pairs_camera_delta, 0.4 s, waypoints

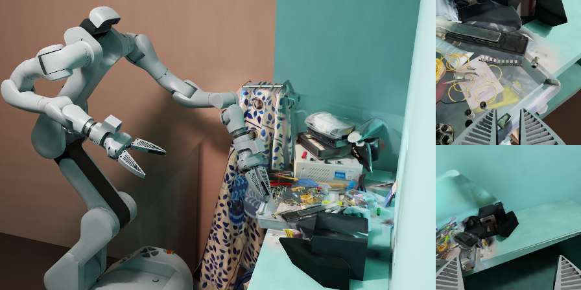R -219 63 1624, 87 47 -16, -43 55 -71, 119. L 180 188 1869, 37 92 -15, -80 23 -55, 29. Camera 916, 0 -94 -34

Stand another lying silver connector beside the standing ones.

L: position x=+10 y=-8 z=+10 rotation rx=+0.9 ry=+16.3 rz=+4.5 grip=+1
